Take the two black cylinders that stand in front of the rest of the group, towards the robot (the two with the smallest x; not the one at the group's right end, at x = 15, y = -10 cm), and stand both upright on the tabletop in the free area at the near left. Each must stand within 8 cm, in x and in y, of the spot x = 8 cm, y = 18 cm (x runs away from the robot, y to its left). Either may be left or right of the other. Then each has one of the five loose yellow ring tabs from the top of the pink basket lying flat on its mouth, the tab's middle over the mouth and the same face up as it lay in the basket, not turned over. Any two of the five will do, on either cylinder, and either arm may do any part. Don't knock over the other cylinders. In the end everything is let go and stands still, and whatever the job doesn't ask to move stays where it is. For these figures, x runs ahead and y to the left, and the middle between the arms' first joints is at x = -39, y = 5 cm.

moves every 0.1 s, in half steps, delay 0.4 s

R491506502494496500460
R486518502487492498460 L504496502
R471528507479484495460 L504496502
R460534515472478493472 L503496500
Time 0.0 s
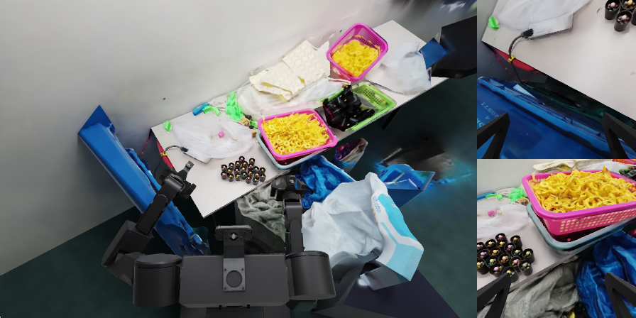C559 R555783397498539592600501501099e569792281 L440779395498581559580536452099e390765311

R456542520468474491489
R454548517465472491500
R454552517464472490500
R455554519462472488500
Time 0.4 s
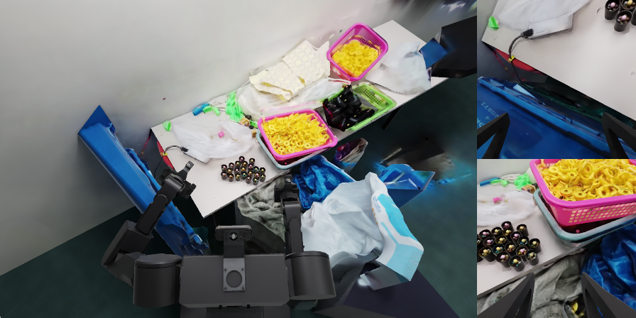C559 R550788397491551585599500511040e571792285 L440779395498581559580536452099e390765311

R458558528474482492500
R461564535483490496500
R463572528487496498500
R462568529492498500500
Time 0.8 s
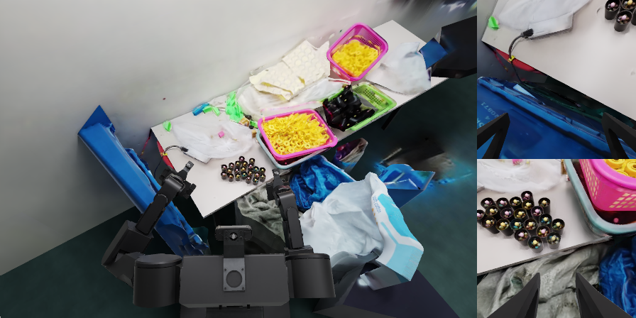C559 R537797400478572566594499533037e573790297 L440779395498581559580536452099e390765311

R462550521493498501500
R471536516
R484518509
R490510504
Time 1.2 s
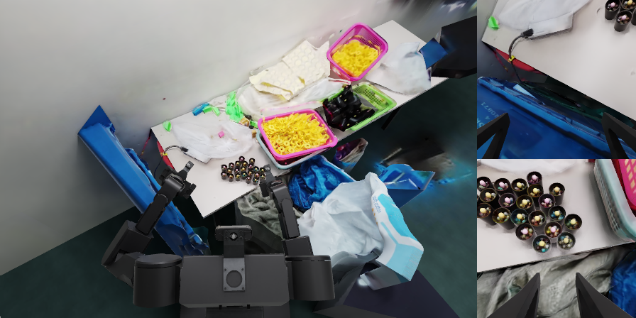C559 R532807406477576561593499536037e572789304 L440779395498581559580536452099e390765311

R491506502
R491506502
R491506502
R491504502
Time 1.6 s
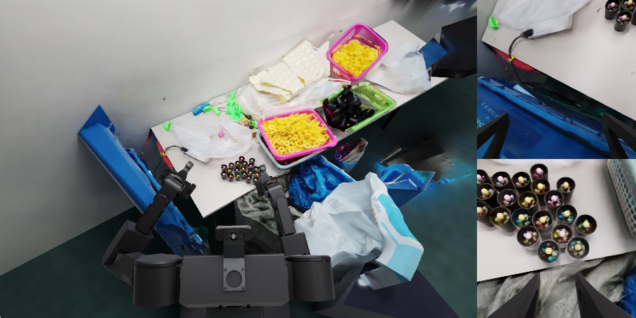C559 R530810407477577560593499537037e570789306 L440779395498581559580536452099e390765311

R491502502
R493502501
hold
hold
hold
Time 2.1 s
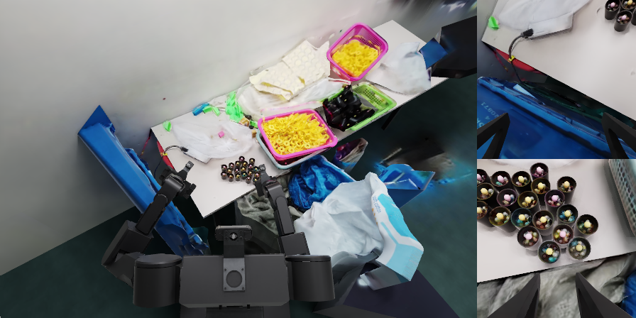C559 R530811407477577560593499537037e570789306 L440779395498581559580536452099e390765311

hold
R491508502
R480516505
R478526512
R485530516
R496534520
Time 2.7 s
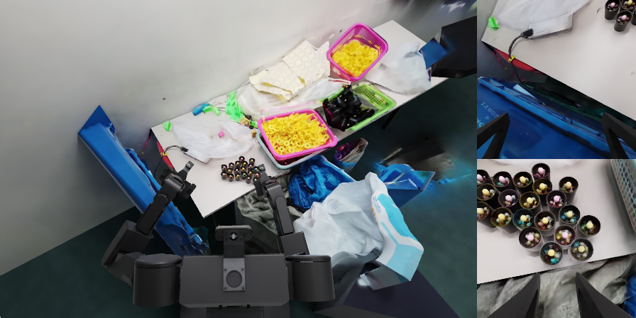C559 R529811408477577560593499536037e569789307 L440779395498581558580536452099e390765311

R496536520
R494530514
R494522511
R498510507
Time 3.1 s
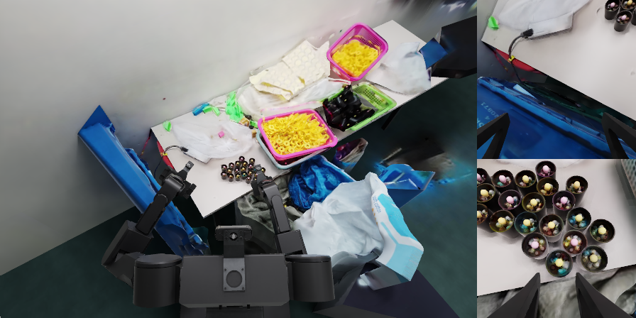C559 R526817411477576560593499536037e566789310 L440779395498581558580536452099e390765311

R500504503
hold
hold
R500500500501500501495
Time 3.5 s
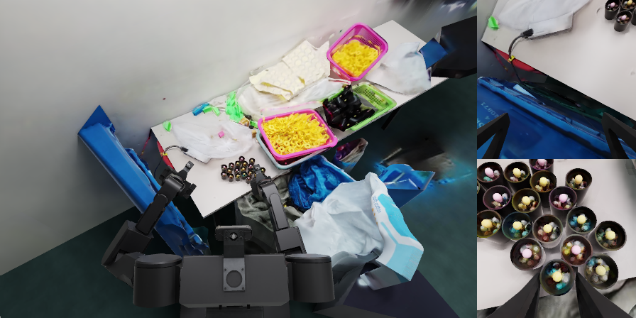C559 R525821413477577560593500536037e566788311 L440779395498581558580536452099e390765311

R500500500501500501495
R500502497500500500490
R500502497500500500490
R500500497500500500490
R500500497500500500490
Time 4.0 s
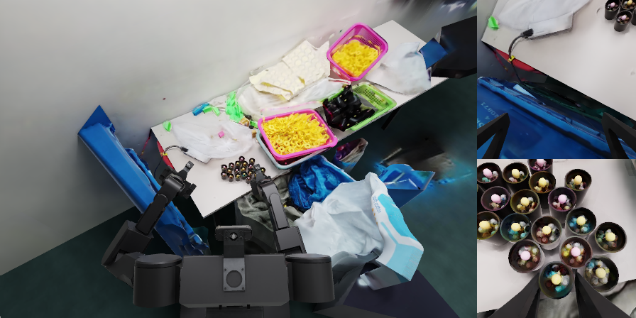C559 R525820413477576560593500536030e566788312 L440779395498581558580536452099e390765311

R506490492500500500495
R512480486500500500495
R512452489501502501495
R510430493503502500505
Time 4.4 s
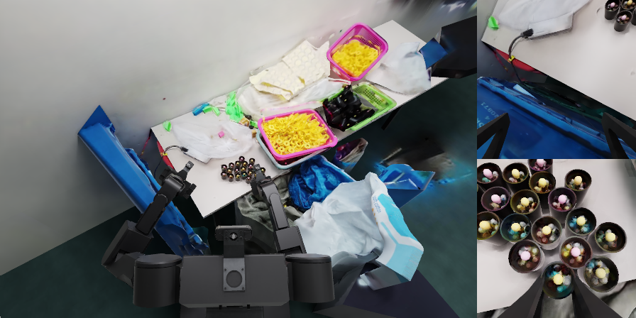C559 R525820413477577560593500536027e566788311 L440779395498581558580536452099e390765311

R487426501507496502500
R467438503507492502500
R426464499504484502500
R388472499506478503500
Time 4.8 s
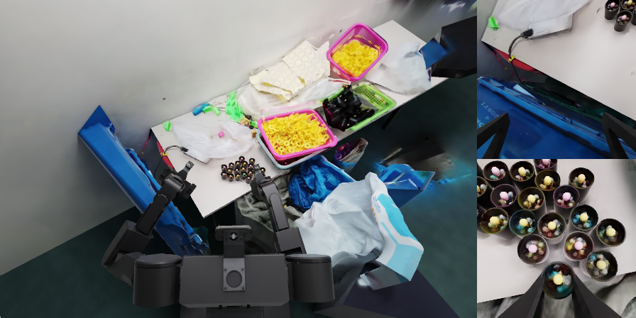C559 R525814410477578558593499537027e565788311 L440779395498581558580536452099e390765311

R366482495504474502500
R369494495501474501500
R376504494500474500500
R379504494499474499500e464480549
